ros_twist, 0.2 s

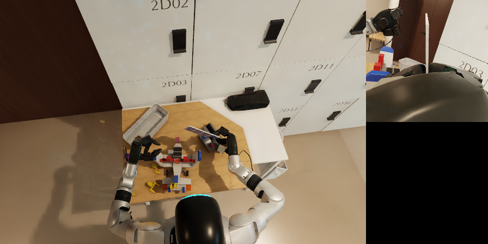R 374 -104 202, 39 91 10, 87 -40 29, 2, tips -27 80 126, -25 88 122, -56 43 54. L 320 108 261, 7 -100 1, 70 6 71, 16, tips 6 72 129, 2 93 130, 43 42 58. Camera -32 39 1115, 47 -3 -88, -7 -100 0

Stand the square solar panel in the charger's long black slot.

right_twist: {linear: {x: 0.030, y: -0.063, z: -0.045}, angular: {x: 0.18, y: 0.49, z: -0.46}}
right_gripper: {position: 0.000}
right_thumb: {thumb_x: 0.000, thumb_y: 0.000, thumb_z: 0.000}
right_index: {index_x: 0.000, index_y: 0.000, index_z: 0.000}
right_middle: {middle_x: 0.000, middle_y: 0.000, middle_z: 0.000}
left_twist: {linear: {x: 0.001, y: 0.002, z: -0.002}, angular: {x: 0.00, y: 0.00, z: 0.00}}
left_gripper: {position: 0.023}
left_thumb: {thumb_x: 0.000, thumb_y: 0.000, thumb_z: 0.000}
left_index: {index_x: 0.000, index_y: 0.000, index_z: 0.000}
left_middle: {middle_x: 0.000, middle_y: 0.000, middle_z: 0.000}
